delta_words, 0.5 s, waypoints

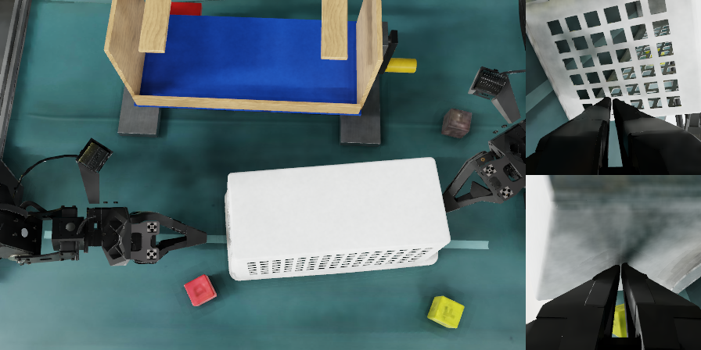R 231 612 140, -76 46 -45, 33 88 35, 0. L -93 618 102, 93 35 8, 36 -91 -23, 0. Camera 690, -1 96 29, 100 1 0

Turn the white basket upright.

R left 10 down 1 near 1 cw 2 L tipaway 0
